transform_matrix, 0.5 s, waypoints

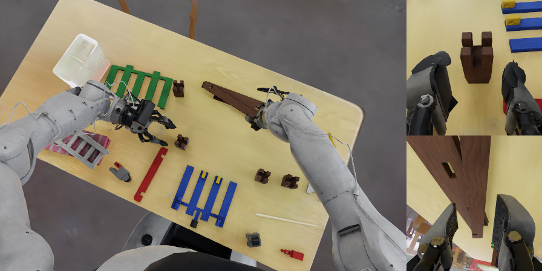R 527 -4 56, 26 26 -93, -96 18 -21, 35. L 353 219 73, 1 -97 -25, -100 0 -3, 46. Camera 204 42 920, 22 9 -97, 39 -92 0
right matrix: -0.112 -0.960 0.255 0.527 -0.947 0.180 0.264 -0.004 -0.300 -0.212 -0.930 0.056; gripper: 0.035
left matrix: -0.028 -1.000 0.008 0.353 -0.250 -0.001 -0.968 0.219 0.968 -0.029 -0.250 0.073; gripper: 0.046

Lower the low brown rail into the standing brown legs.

right matrix: -0.112 -0.961 0.253 0.536 -0.948 0.180 0.263 0.005 -0.298 -0.211 -0.931 0.022; gripper: 0.034
left matrix: -0.027 -1.000 0.009 0.353 -0.251 -0.001 -0.968 0.220 0.968 -0.029 -0.251 0.073; gripper: 0.047
